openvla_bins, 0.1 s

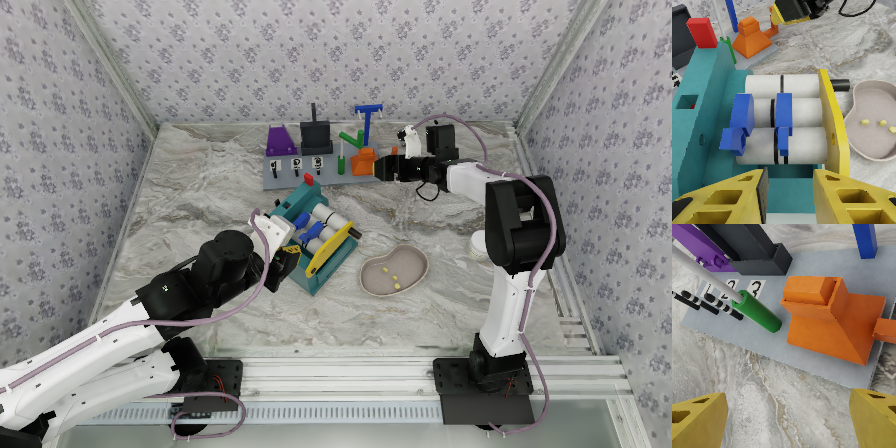R 127 -147 958, -67 -13 73, 75 -15 65, 61. L -92 43 714, 55 -33 77, 78 54 -32, 22. Camera 855, -1 -50 -86

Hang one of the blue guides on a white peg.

128 128 128 128 128 128 165 129 127 130 128 128 128 61
